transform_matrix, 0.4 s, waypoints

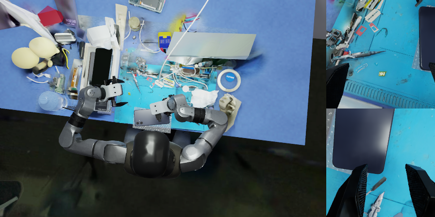R 188 -22 62, -10 31 -95, 94 33 1, 37. L 234 149 127, 17 -69 -71, -96 -26 2, 82. Camera 134 -21 1409, 4 0 -100, 9 -100 0
right matrix: -0.317 0.943 -0.104 0.188 0.890 0.334 0.310 -0.022 0.326 0.006 -0.945 0.062; gripper: 0.037
left matrix: 0.198 -0.965 0.172 0.234 -0.678 -0.262 -0.687 0.149 0.708 0.019 -0.706 0.127; gripper: 0.082

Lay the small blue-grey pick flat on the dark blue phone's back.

right matrix: -0.628 0.775 -0.069 0.244 0.769 0.632 0.090 -0.097 0.113 0.003 -0.994 0.040; gripper: 0.027
